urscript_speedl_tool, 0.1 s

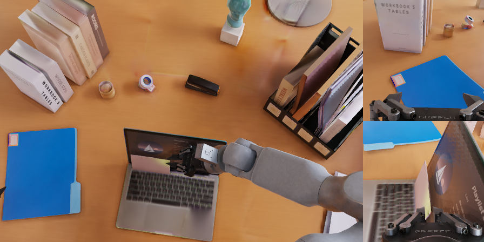R -40 1202 347, -67 72 19, 21 -7 98, 14. L -559 1150 279, 38 60 70, 89 -3 -45, 102. Camera 1302, 0 93 37, 100 0 0

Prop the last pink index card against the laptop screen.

speedl(in_tool([-0.003, 0.063, -0.021, -0.53, 0.01, -0.03]), a=5) # right
rq_move(219) # right
speedl(in_tool([0.000, 0.000, 0.000, 0.00, 0.00, 0.00]), a=5) # left
rq_move(0) # left
